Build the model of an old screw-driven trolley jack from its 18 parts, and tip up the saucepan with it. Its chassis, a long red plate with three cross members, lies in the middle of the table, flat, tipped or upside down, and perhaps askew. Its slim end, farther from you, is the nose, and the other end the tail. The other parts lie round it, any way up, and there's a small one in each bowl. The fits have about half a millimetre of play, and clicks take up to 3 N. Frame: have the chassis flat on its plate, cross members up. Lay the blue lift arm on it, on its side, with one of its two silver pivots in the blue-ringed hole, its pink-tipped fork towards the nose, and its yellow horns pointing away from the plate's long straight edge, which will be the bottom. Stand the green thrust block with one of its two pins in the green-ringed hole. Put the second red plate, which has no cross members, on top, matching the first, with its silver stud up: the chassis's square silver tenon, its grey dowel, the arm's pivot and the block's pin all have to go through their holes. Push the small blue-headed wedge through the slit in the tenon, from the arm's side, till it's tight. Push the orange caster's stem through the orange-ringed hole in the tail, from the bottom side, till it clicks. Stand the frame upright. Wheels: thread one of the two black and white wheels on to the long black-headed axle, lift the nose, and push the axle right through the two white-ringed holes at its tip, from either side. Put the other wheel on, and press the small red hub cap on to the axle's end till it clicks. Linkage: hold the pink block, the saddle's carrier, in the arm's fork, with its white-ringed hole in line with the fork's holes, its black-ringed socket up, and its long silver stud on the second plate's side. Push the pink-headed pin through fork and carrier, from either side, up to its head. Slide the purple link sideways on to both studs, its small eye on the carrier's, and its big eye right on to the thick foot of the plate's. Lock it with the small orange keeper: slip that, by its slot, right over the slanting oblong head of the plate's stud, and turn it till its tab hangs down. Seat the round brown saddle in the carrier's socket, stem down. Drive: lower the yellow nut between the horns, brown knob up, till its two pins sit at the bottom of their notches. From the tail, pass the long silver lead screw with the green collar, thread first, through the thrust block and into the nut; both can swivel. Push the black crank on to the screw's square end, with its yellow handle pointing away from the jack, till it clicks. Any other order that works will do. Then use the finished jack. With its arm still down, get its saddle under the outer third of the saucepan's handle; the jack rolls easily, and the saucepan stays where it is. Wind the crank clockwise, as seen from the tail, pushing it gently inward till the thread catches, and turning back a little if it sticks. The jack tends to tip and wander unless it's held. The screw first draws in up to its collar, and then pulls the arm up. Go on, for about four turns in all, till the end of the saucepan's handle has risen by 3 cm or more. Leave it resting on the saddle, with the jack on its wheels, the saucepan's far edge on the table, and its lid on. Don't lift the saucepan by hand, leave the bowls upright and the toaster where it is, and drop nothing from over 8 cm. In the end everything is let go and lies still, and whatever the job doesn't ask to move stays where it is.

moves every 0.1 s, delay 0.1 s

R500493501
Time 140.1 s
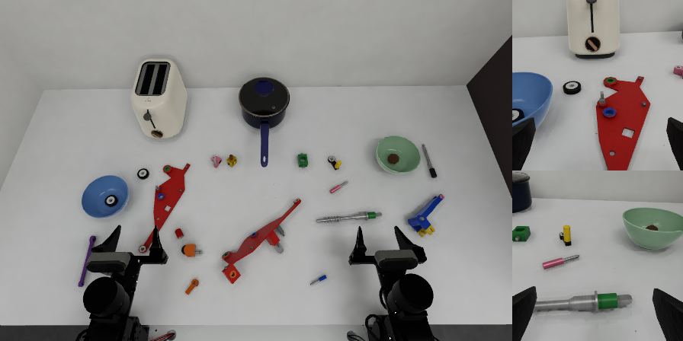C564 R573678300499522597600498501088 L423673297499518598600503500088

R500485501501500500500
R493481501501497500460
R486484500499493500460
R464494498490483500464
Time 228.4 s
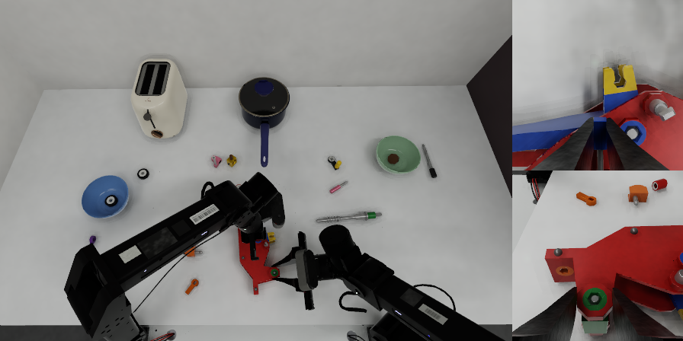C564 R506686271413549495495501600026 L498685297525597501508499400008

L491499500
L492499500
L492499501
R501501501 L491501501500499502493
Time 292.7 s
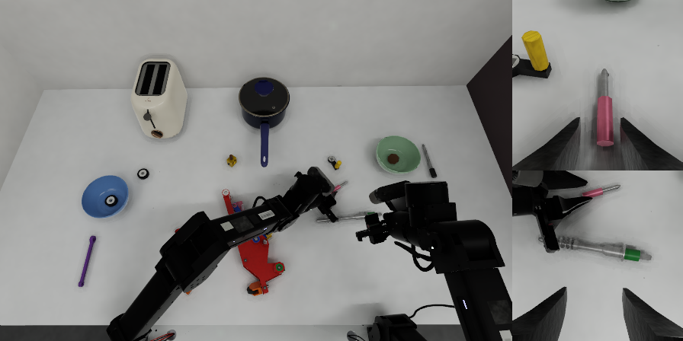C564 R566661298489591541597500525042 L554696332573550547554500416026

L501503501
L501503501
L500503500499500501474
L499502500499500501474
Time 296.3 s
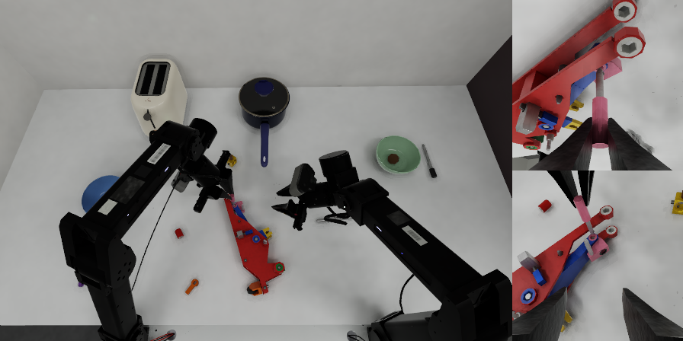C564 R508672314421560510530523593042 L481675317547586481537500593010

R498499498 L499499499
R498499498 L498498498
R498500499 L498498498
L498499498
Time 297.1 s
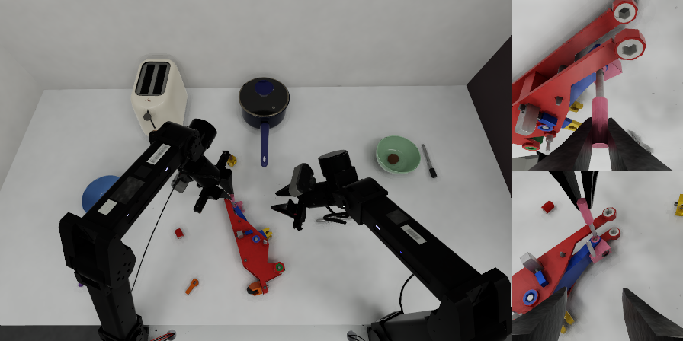C564 R507672313420559509528524593042 L480675317547586481537500593010

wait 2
L502500500
L503501500499499500491
L503502500
L502503500
L502504501
L502505501
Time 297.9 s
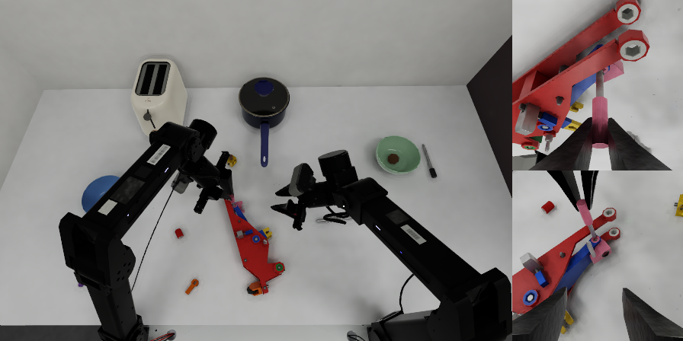C564 R507672313420559509528524593042 L481675316547586481536501593010

L502506501
L502507501
L501506501
L501505501
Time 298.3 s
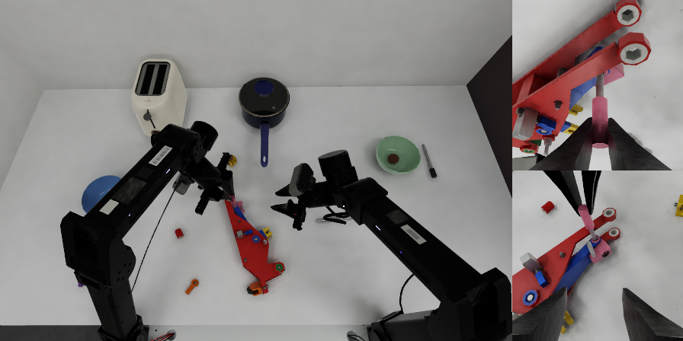C564 R507672313420559509528524593042 L481677316547586481536501593010

L501504501
L501503501
L501503501
L501503500
L501502501
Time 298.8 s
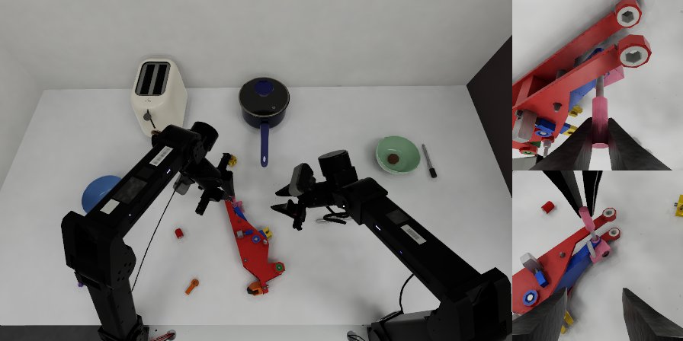C564 R507672313420559509528524593042 L481677316547586481536501593010

L501502501
L500501500
hold
hold
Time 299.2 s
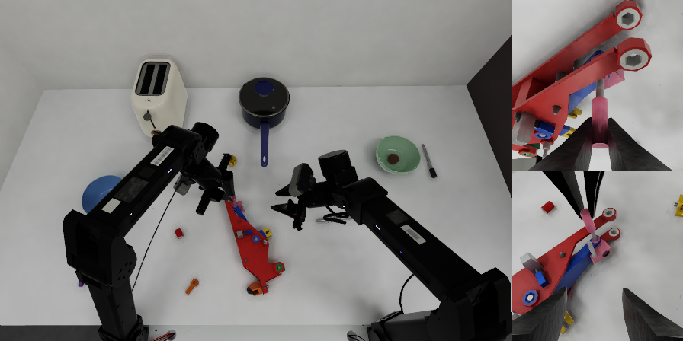C564 R507672313420559509528524593042 L481678317547586481536501593010

L500503500
L500507500
L500509500
L501509500
L501508501
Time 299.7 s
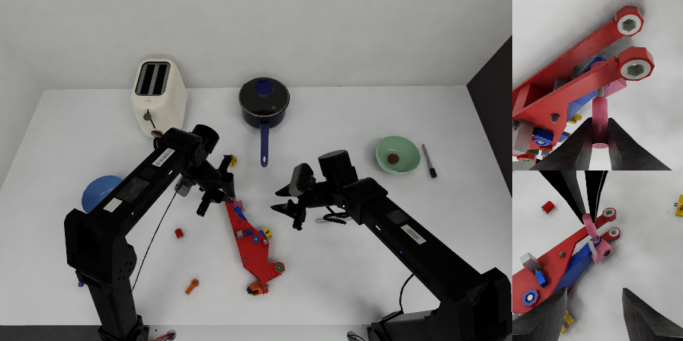C564 R507672313420559509528524593042 L481680317547586481536501593010

L500506501
L500507500
L500508500
L500507500
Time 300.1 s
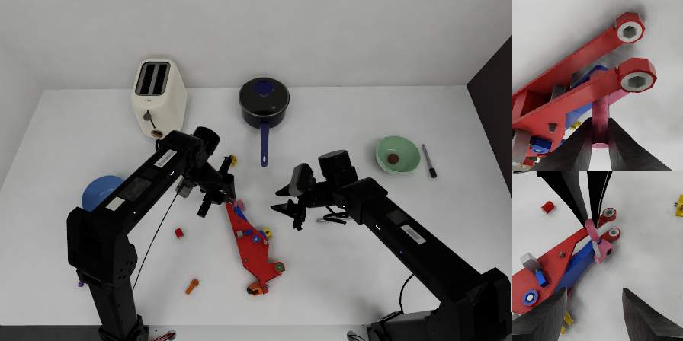C564 R507672313420559509528524593042 L481683317547586481536501593010

L500504500
L500502500
L499502499
L499502499
L499502499
hold
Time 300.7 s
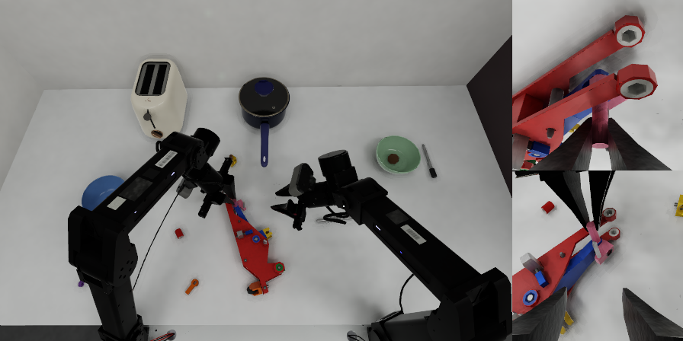C564 R507672313420559509528524593042 L482684317548586481536500593010

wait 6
L500500501
L500499501500500500491
hold
hold
hold
hold
L500499501500500500514
L501499501500500499514
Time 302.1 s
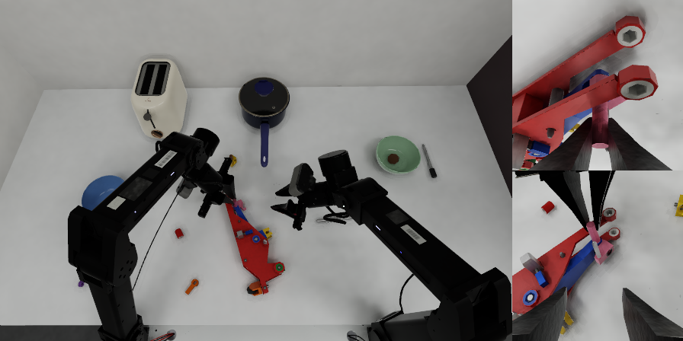C564 R507672313420559509528524593042 L481684317548586481536501593012

L501499501500500499510
L503496500
L503496500
L502497500
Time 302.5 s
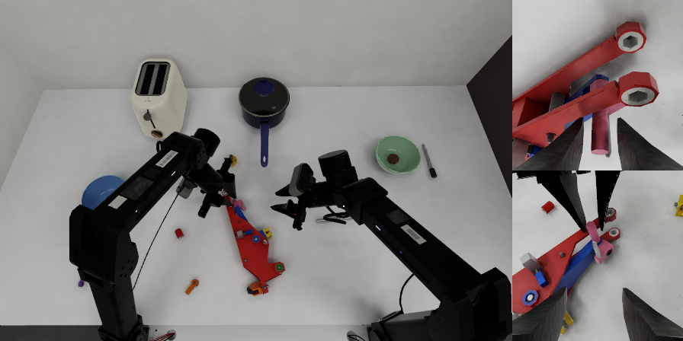C564 R507672313420559509528524593042 L481684317547586481536501593022

L501498500
hold
hold
hold
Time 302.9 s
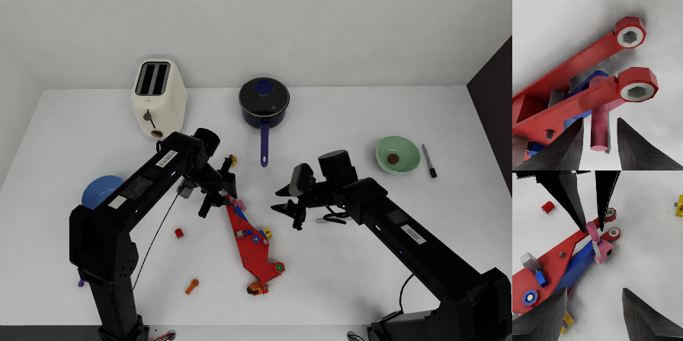C564 R507672313420559509528524593042 L482684317548585480536501593022

hold
L497494501
L494489502
L482478501500496501500
L472471499500493503500
L454476488499484505500
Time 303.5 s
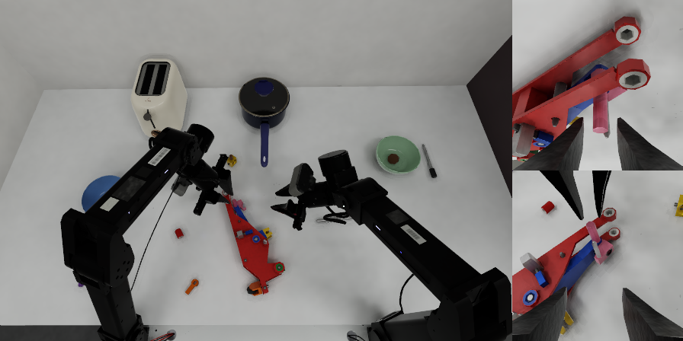C564 R507672313420559509528524593042 L476676318549586484532500595022

L441486477498478507500
L434495471497473507500
L434499470497471507500
L435501469497468507500
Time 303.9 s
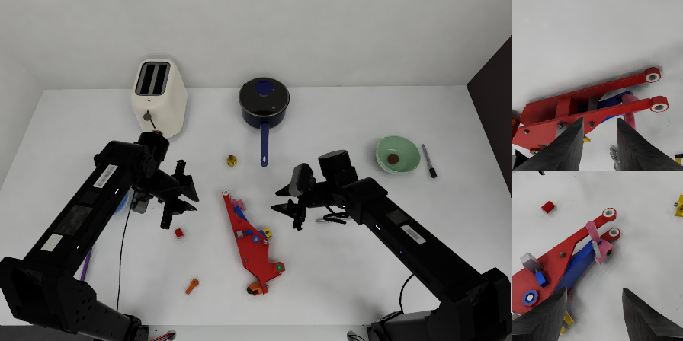C564 R507672313420559509528524593042 L453672307546589497501503600022

L436503469498467506500
L436505468498463506500
L435506467497461506500
L436507467496458505500
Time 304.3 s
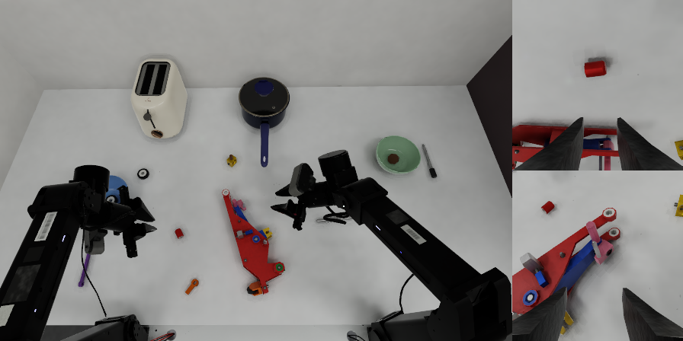C564 R507672313420559509528524593042 L431672296538592513460503592022

L437509465496456505500
L438511465495454504500
L439512466495454504500
L440515467496456504500
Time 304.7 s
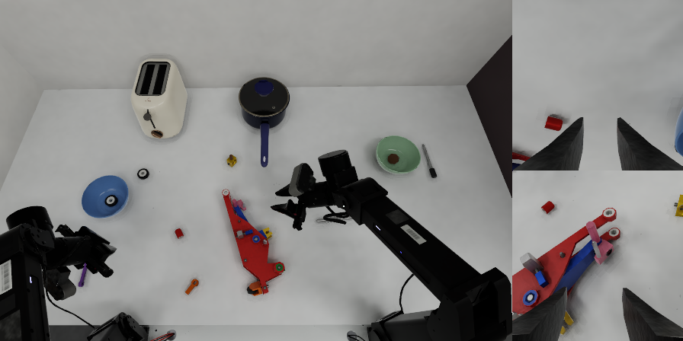C564 R507672313420559509528524593042 L406675283521594527416503554022

L441518468496457504500
L454524476496467503500
L467528485497477503500
L483524494499488502500
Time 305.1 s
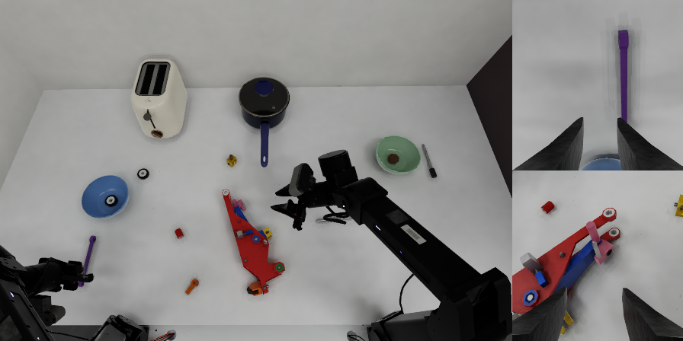C564 R507672313420559509528524593042 L387683272503596528400501507022

L492518499499495501500
L498509500
L499504499
L500502498
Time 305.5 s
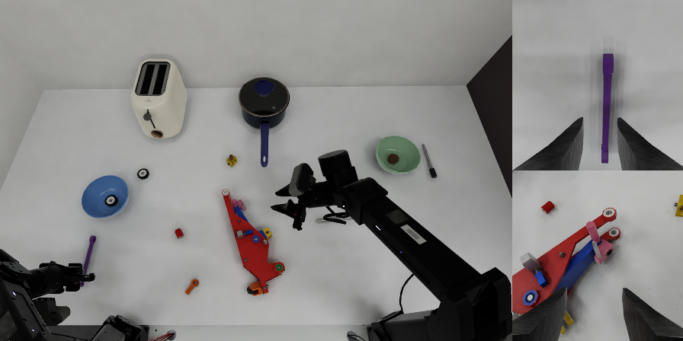C564 R507672313420559509528524593042 L385688272501596528400501501022

L500502498
L500502498
L500502498
hold
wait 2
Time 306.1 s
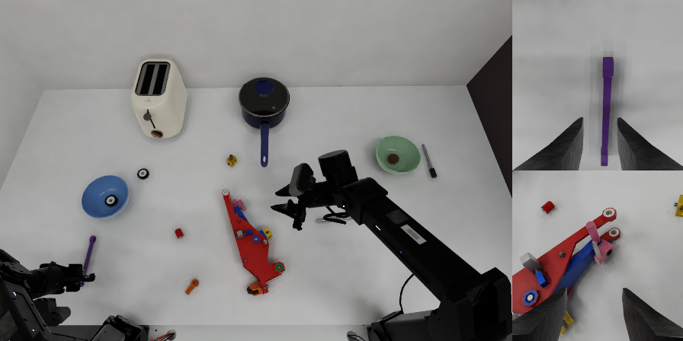C564 R507672313420559509528524593042 L384688271500596527400500500022

hold
L499505502501501501500
L497509503
L496512504
L497511505502501501500
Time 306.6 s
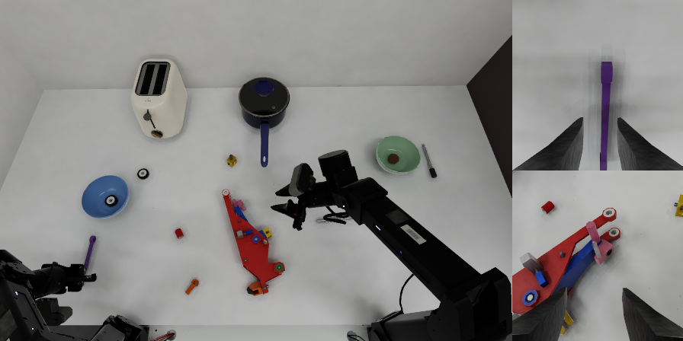C564 R507672313420559509528524593042 L384691272500596527400500500022

L498509505
L498507505
L499506504
L500506503
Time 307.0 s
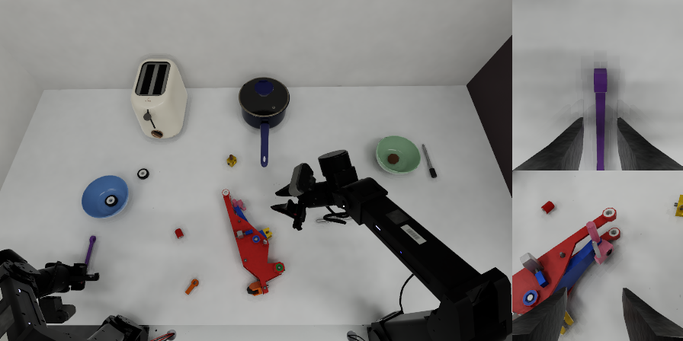C564 R507672313420559509528524593042 L383695273499596528400499501022

L500507503
L500505503
L500502502
L500502502
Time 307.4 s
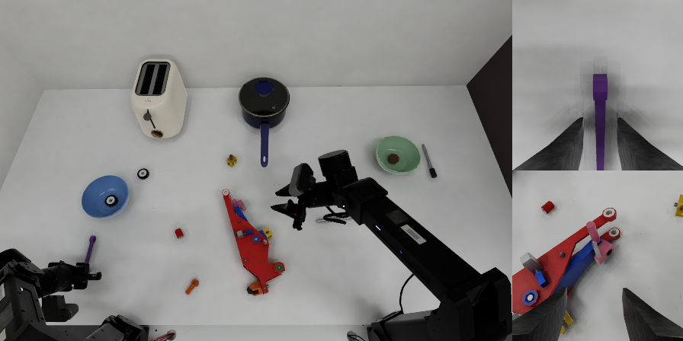C564 R507672313420559509528524593042 L383697273499596529400499501022

L501502501501500500478
L500501501501500500478
L500500501500500500490
hold
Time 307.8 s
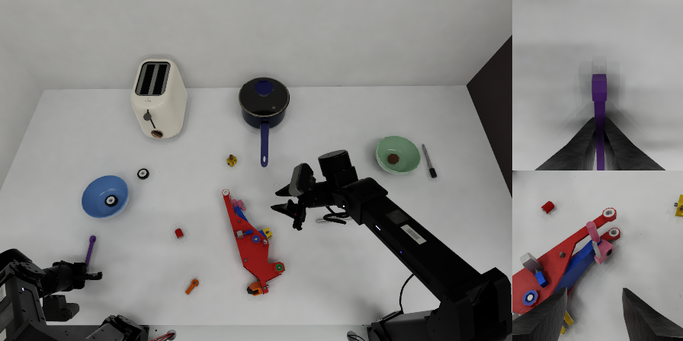C564 R507672313420559509528524593042 L383697274499596529400499501006

hold
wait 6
R498492500499501499479 L500492499
R495484501498503497479 L500484499
R491468501494508492488 L512474506507512507495
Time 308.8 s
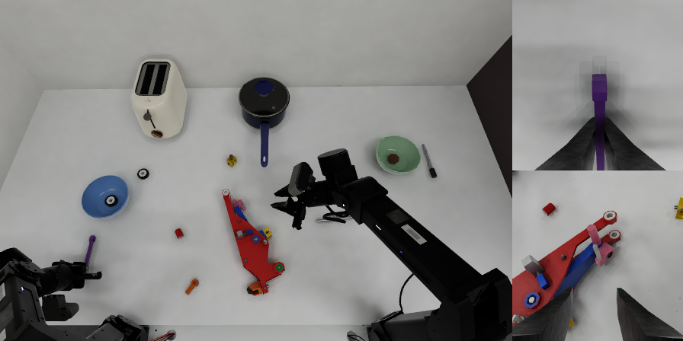C564 R506669314420560509529523593023 L383695274499596529400499501006

R489457500491513487500 L525470513513524514495
R487460500490522483500 L539474520516535516495
R487472500488529479500 L546479523517540516495
R487502504490528481500 L549483525517542516495
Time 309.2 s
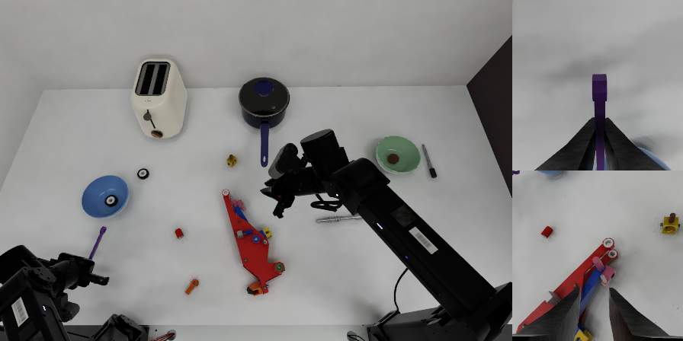C564 R498651315436574520552523582021 L395685280495588547410476536006

R489526508494525486500 L548484526518542517495
R493530509497516491500 L548485527519542516495
R495519510500508497500 L548485527520542515495
R497507507501503500500 L549484528522542514495
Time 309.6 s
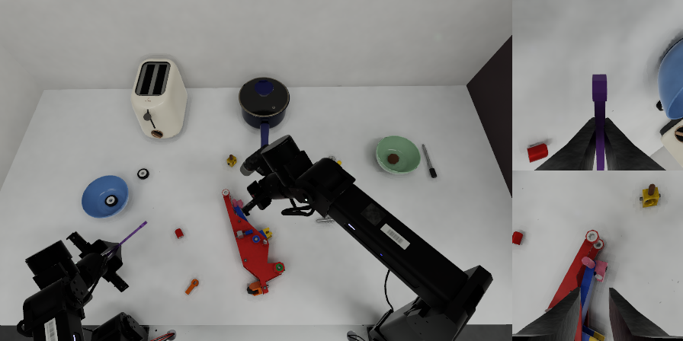C564 R494659315450582527569519570021 L412681288507578562441453566006

R500503504 L551483529524543514495
R502502503 L554482531526542513495
R502502503 L557481532527542512495
R502501502 L560479534530540510495
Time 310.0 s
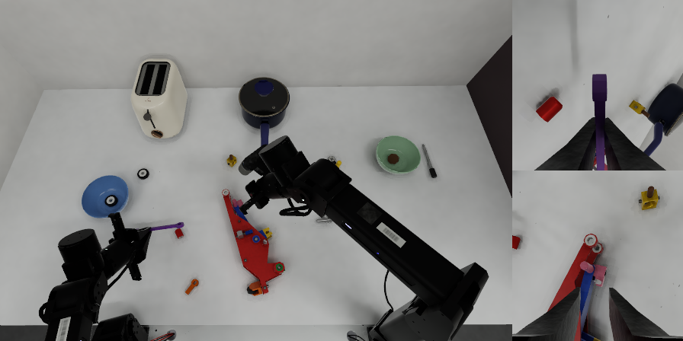C564 R493660316450582527569519569021 L435677299537562569495427568006

R501502502 L563478535532540509495
R501501502 L566476535533537507495
L567473536534535506495
L566470536533530503495
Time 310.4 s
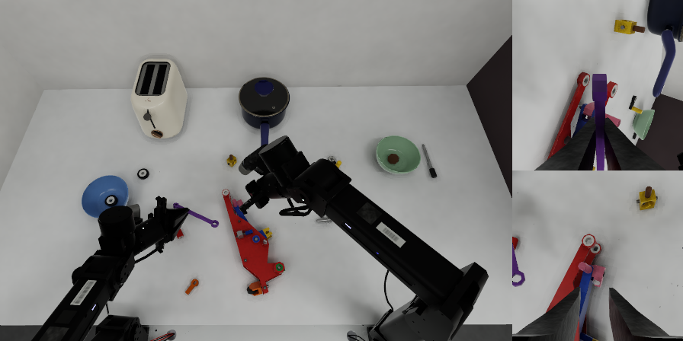C564 R494660317450582528570519569021 L459674312565545561528411536006

L564470534531527502495
L554473528526522500495
L545476523521517499495
L531482514514511499495
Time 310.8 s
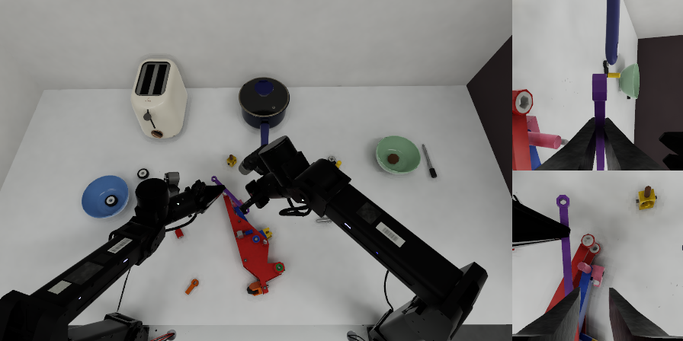C564 R494660317451582528570519569021 L480667324580531551535406502006

L520486509510508499495
L510489504507505499495
L504492501505503499495
L503492500505502499495
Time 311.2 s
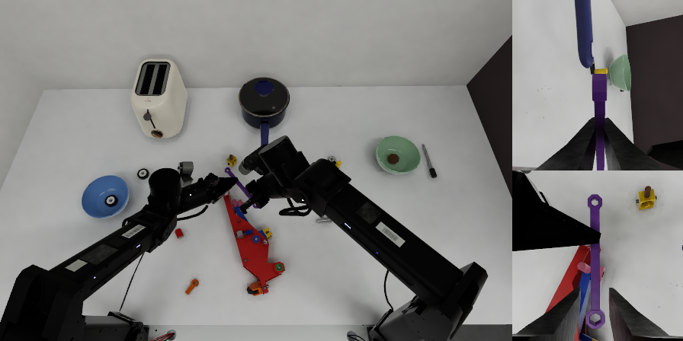C564 R494660317451582528570519569021 L485666326583529548535406495006

L502492501504502499495
L502493501504502499495
L501493501504502499495
L501495500503501499495
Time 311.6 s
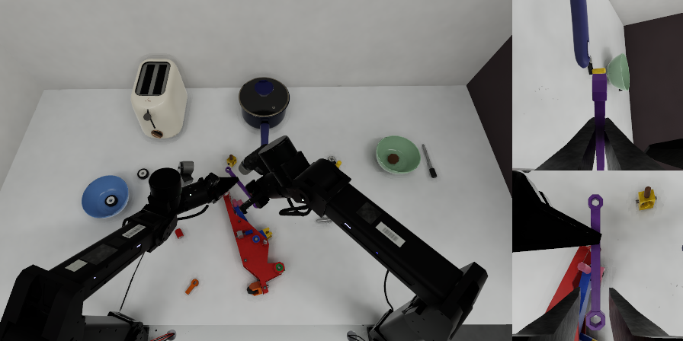C564 R494660317451582528570519569021 L485665326583527548535406493006

L500497500
L500498500
hold
hold
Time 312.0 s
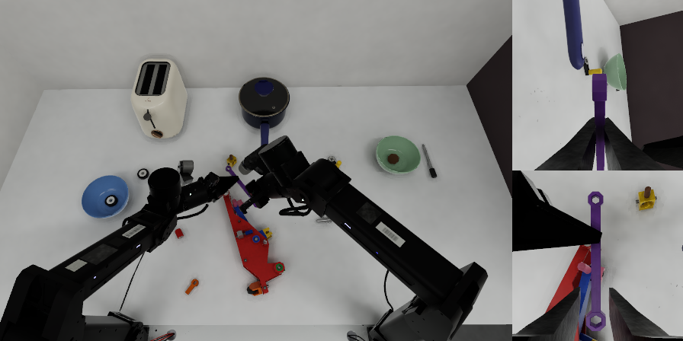C564 R494660317451582528570519569021 L485664326584526548534406491006

R499504500
R497507502499499500500
R494510503
R493511503499498500500
R493508503
R494507502
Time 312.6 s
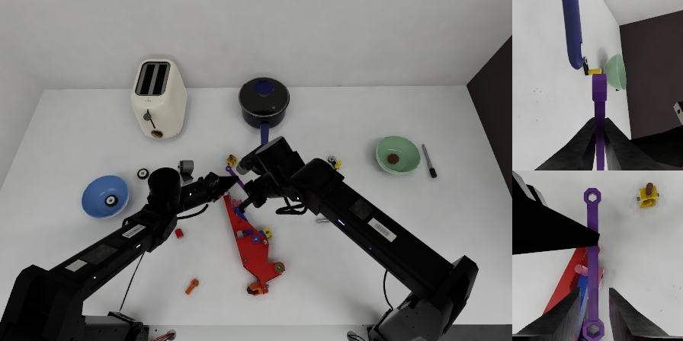C564 R492664318451583527570519569021 L485664326584526548534406491006

R494505502
R494506502
R496506501
R496505501
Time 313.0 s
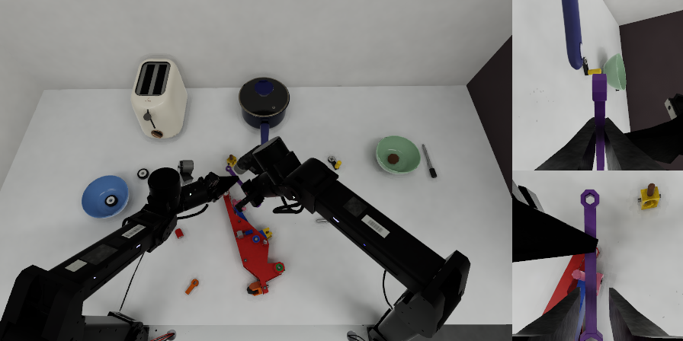C564 R491666319451583527570519569021 L485664326584526548534406491006

R495505501
R496504500500499500479
R497502499500499500479
R500501500501500500491
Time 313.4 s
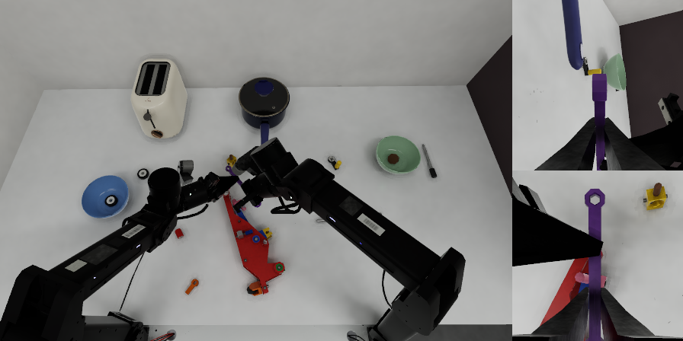C564 R489667319450583526569520569009 L485664326584526548534406491006

R501501501501500500492
R500501501501500500492
hold
hold
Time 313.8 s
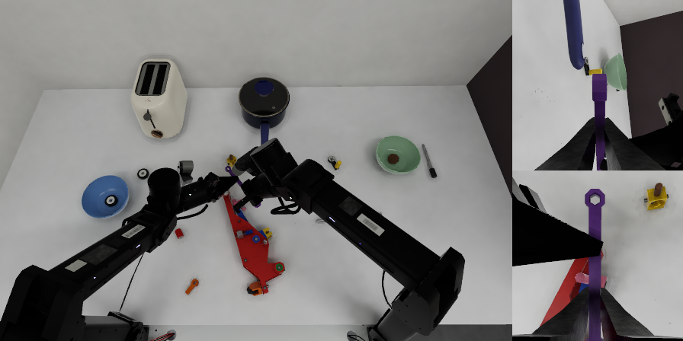C564 R489667319450583526569520569009 L485664326584526548534406491006

hold
hold
hold
L501499500500501500514
L501499500500501500509
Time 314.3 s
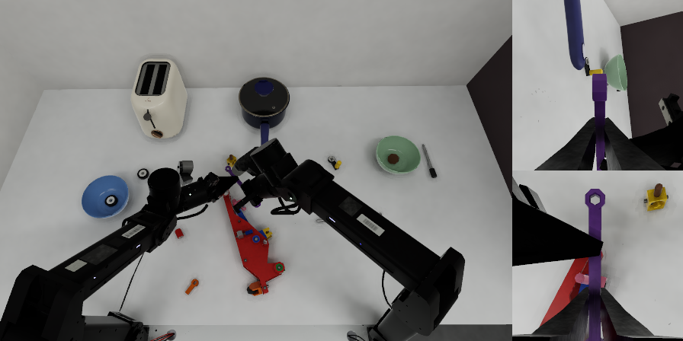C564 R489668319450583526569520570009 L485664326583526549534406491007

L501499500500501500505
R498499498 L499502501
R498499498 L499502501
R498499498
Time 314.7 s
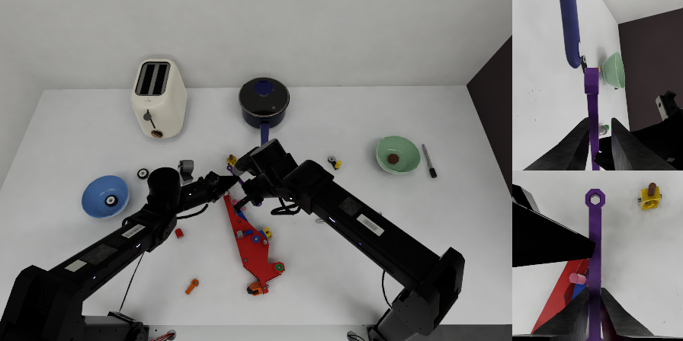C564 R490668320452583527570518569009 L485664326584525548534406491014

hold
hold
hold
hold
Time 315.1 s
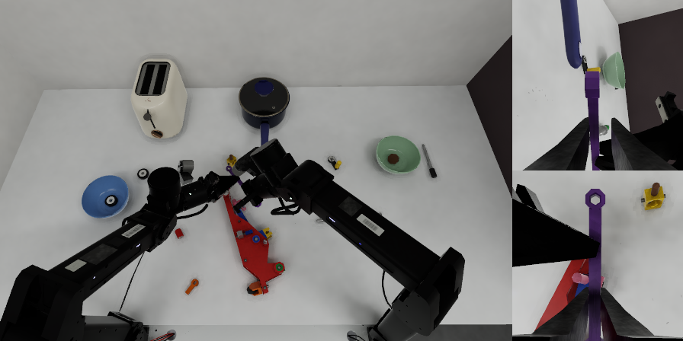C564 R490668319451583527569519569009 L485664326584526548534406491014

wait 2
R501499500 L493498496
R501498500 L486496492
R502496499 L477494482504499503500
R503495498499500499492 L472494475507498506500
R509492488496505495492 L473495465513497512500
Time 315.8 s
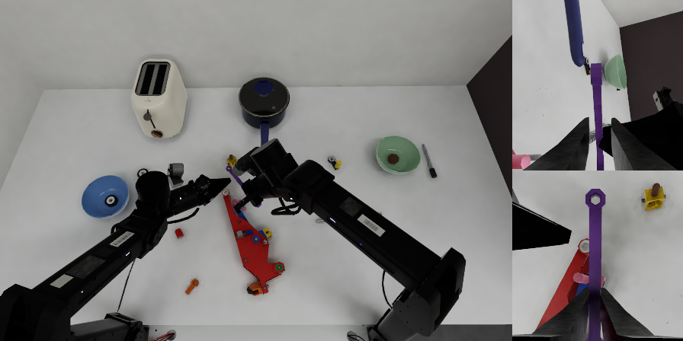C564 R490667319451583526569519569009 L479662322582526550536408488014

R513491479493509491492 L475497459518497517500
R516504462491515482492 L478500457521499521500
R517519450489519476492 L481502458521500523500
R515531458492517477492 L484504457522503526500
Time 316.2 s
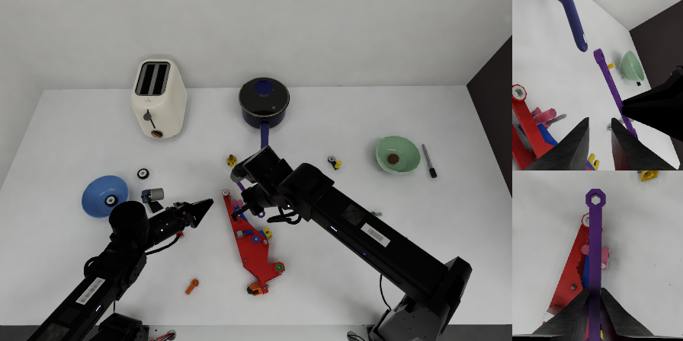C564 R493666309465591524579514560009 L470658306575529559555422469014

R512536475496515482492 L486505457523505529500
R509532493500510489492 L490506458526509532500
R506523500501505495492 L492507459527512535500
R502510503 L497507462529516535500
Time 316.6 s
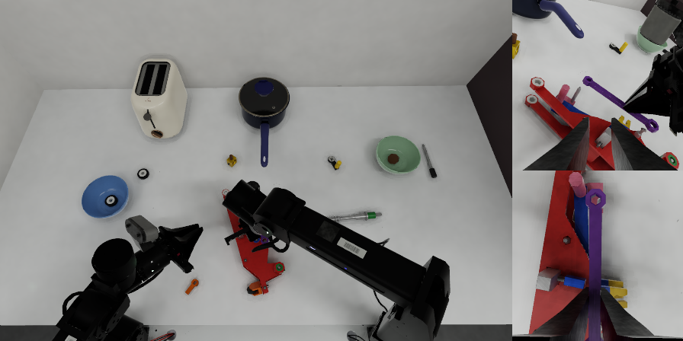C564 R496677299487597522588501548009 L466657290569534564572461442014

R502503503 L500507467529519535500
R502501502 L506502471530522531500
R503501501 L511500472530524529500
R503501501 L512499474526523523500
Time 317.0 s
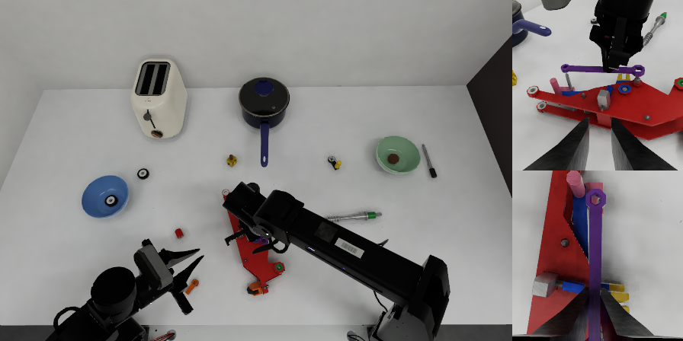C564 R496678299486596523588501548009 L469659275571541557553522418014

R503501502 L510498476522520518500
R503501501 L505498481515515511500
R502501500 L502498486509510506500
L500498492504505502500
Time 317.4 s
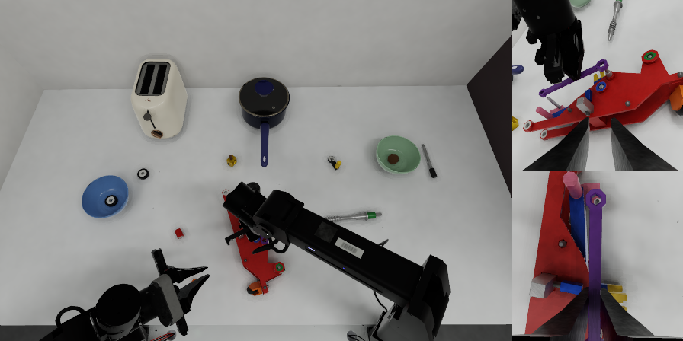C564 R496678300487596524588500547009 L472658268575543550529546416014

L500498497
L499498499
L500498499
L500498499
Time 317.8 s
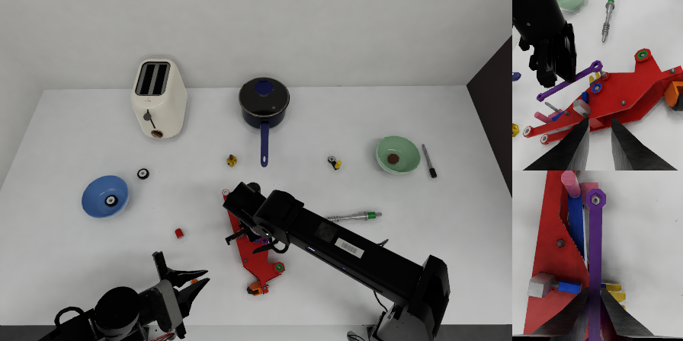C564 R497678300487596524588500547009 L472658267576543549525549417014

L500498499
hold
hold
hold
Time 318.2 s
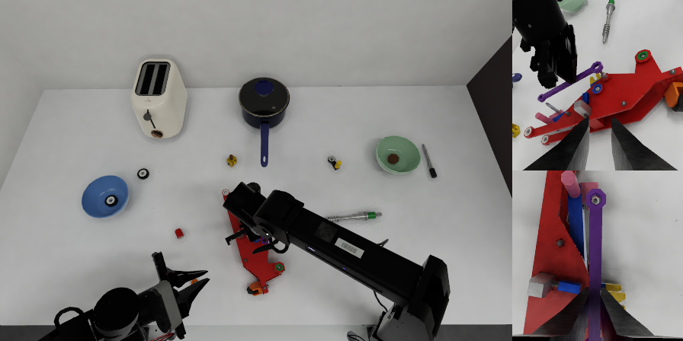C564 R497678300488596524588500547009 L472658267576543549526549417014

hold
R500501501501500498492
R500501501501500497492
R500500501502500497492
